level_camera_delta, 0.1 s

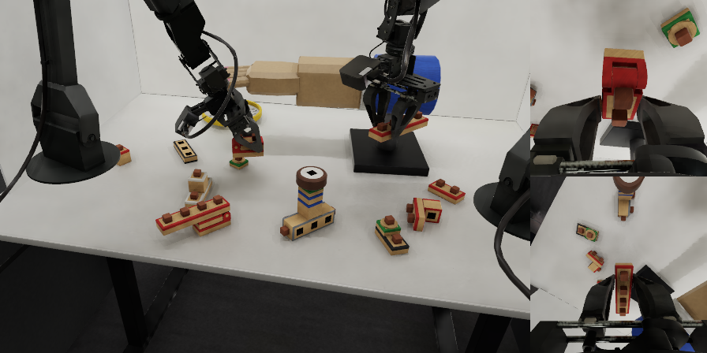R 221 315 697, 0 100 1, -58 -1 82, 31. L -21 382 773, 49 87 9, -19 0 98, 31. Camera 476, 0 52 86, 100 0 0

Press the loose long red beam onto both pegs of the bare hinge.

R540504481500508500469 L549503460499512500469
